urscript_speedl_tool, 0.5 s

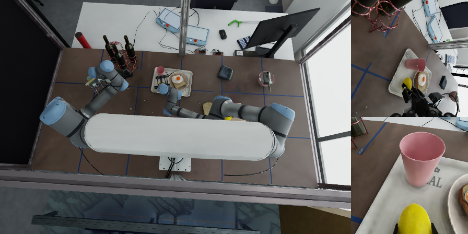R -114 1543 760, -10 85 51, 98 0 20, 53. L -342 1301 731, 67 67 33, 60 -74 30, 17. Camera 1584, 1 96 28, 100 -1 0

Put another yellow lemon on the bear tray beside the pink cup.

speedl(in_tool([0.001, -0.001, -0.001, 0.00, 0.00, 0.00]), a=5) # right
rq_move(218) # right
speedl(in_tool([0.000, 0.000, 0.000, 0.00, 0.00, 0.00]), a=5) # left
rq_move(203) # left
